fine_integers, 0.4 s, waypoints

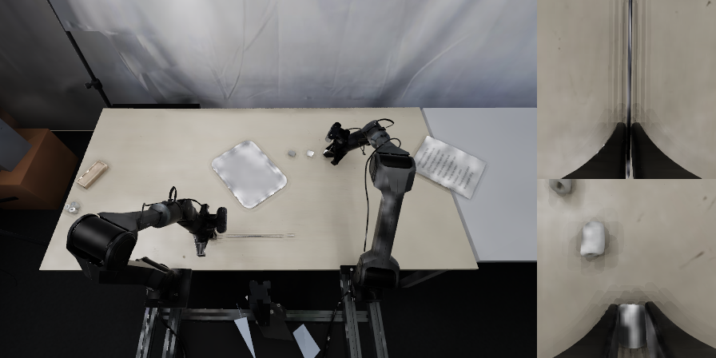R 497 -241 18, 23 52 -82, 92 -40 0, 18. L 150 173 26, 1 -24 -97, -100 -3 0, 2. Camera -162 -14 930, 51 1 -86, 1 -100 0
49682,-24115,1785,-22786,-14852,-7123,1759,14970,17290,2589,21286,-20590,2630,164

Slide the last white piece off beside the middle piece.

49771,-24184,1812,-22773,-14895,-7171,1450,14443,17306,1680,21360,-20528,2518,0
